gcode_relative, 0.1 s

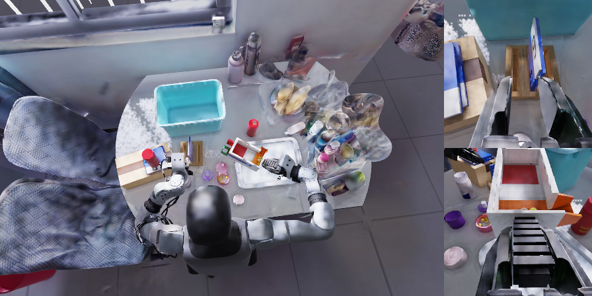R 261 -215 167, 48 81 -35, 86 -52 -1, 22. L 321 123 122, 82 -8 -57, -8 -100 1, 25. Camera -21 -20 1068, 37 -2 -93, -8 -100 -1

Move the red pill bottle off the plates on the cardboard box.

T1 G91 G1 X0.0 Y0.0 Z0.0 A0.0 B0.0 C0.0 S0.0
T2 G91 G1 X-8.1 Y8.8 Z2.9 A-0.5 B-2.5 C-0.9 S65.2
